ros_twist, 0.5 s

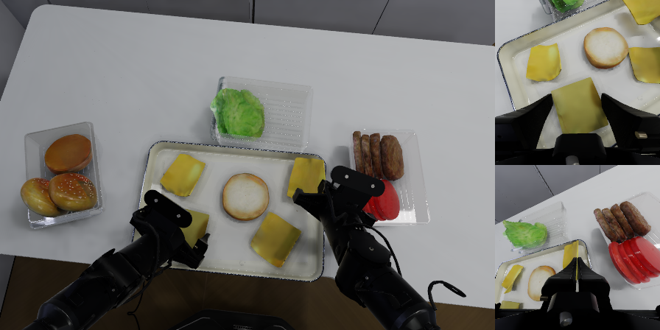R 356 -116 95, 70 12 -71, -14 -95 -29, 1. L 269 138 32, 50 -24 -83, -46 -89 -2, 87. Camera 156 11 759, 33 3 -95, 11 -99 1

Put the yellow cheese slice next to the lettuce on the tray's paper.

right_twist: {linear: {x: 0.000, y: 0.001, z: -0.027}, angular: {x: -0.01, y: 0.02, z: 0.00}}
right_gripper: {position: 0.000}
left_twist: {linear: {x: 0.000, y: 0.001, z: -0.002}, angular: {x: -0.01, y: 0.01, z: 0.00}}
left_gripper: {position: 0.083}
